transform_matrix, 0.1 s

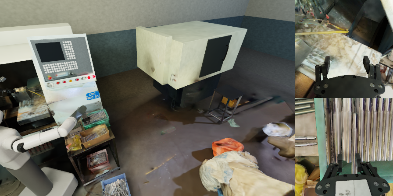R 579 -328 156, 32 21 -93, 71 -70 9, 26. L 462 329 538, 78 -21 -58, -26 -96 0, 68. Camera -393 -1307 1383, 77 21 -60, 26 -97 0
right matrix: 0.626 0.712 0.318 0.579 0.687 -0.697 0.206 -0.328 0.368 0.089 -0.925 0.156; gripper: 0.026
left matrix: 0.563 -0.264 0.783 0.462 -0.154 -0.964 -0.215 0.329 0.812 0.001 -0.584 0.538; gripper: 0.068

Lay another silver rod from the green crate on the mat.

right matrix: 0.638 0.707 0.306 0.575 0.674 -0.704 0.222 -0.341 0.372 0.065 -0.926 0.158
left gripper: 0.069
